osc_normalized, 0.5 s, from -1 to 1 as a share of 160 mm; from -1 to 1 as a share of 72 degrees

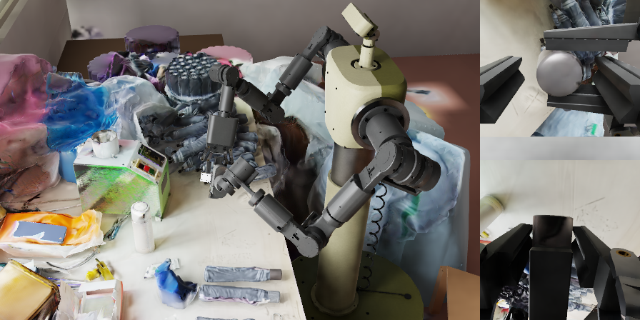R 464 -34 204, 21 42 -89, -98 4 -21, 36. L 464 -32 201, 5 -86 -51, -20 -51 84, 62. Camera 533 1500 1315, -8 -82 -56, -99 10 0

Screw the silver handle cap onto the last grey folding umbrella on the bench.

[0.001, -0.007, -0.005, -0.003, 0.001, -0.002, 0.19, -0.007, -0.009, -0.006, 0.001, -0.002, -0.003, 1.00]
